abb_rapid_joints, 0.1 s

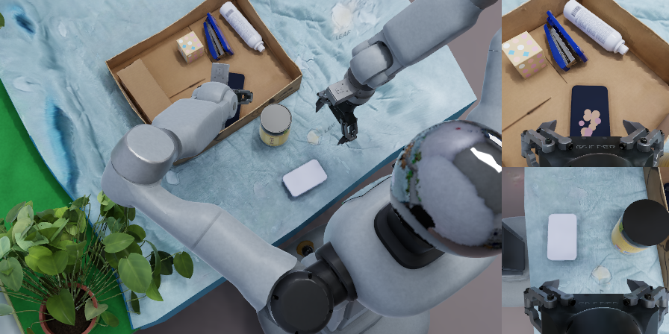R joints -119 -61 51 125 80 -19 -10, 309 -132 121, 2 26 -97, 100 -7 0, 101. L joints 149 69 -71 -88 -121 14 -13, 565 10 56, 38 -33 -86, -66 -75 0, 102. Camera 7 307 1443, 24 -16 -96, -56 -83 0
T_ROB_R: MoveAbsJ [-118.8,-60.9,50.6,125.1,79.9,-18.9,-9.6], vmax, fine, tool0;
T_ROB_R: g_MoveTo 101.5;
T_ROB_L: MoveAbsJ [148.6,68.8,-70.5,-87.8,-120.8,14.3,-13.3], vmax, fine, tool0;
T_ROB_L: g_MoveTo 101.8;

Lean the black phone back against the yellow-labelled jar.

T_ROB_R: g_MoveTo 101.4;
T_ROB_L: MoveAbsJ [148.7,68.9,-70.6,-87.6,-120.8,14.2,-13.3], vmax, fine, tool0;
T_ROB_L: g_MoveTo 100.6;
